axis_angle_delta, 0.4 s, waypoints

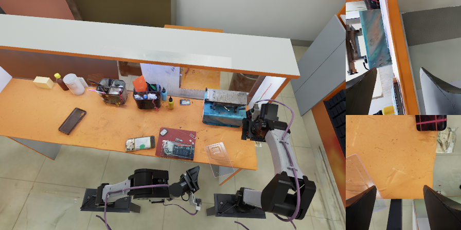R 287 -361 132, 40 -3 -91, -9 -100 0, 65. L 148 -112 4, 50 -84 -23, -9 21 -97, 60. Camera -81 -6 955, 51 2 -86, 4 -100 -1

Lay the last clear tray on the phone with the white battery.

right position: 0.0 0.0 0.0; gripper: 6.4
left position: -1.2 -2.9 0.4; rotation: -0.02 0.04 -1.00 15.7; gripper: 6.0
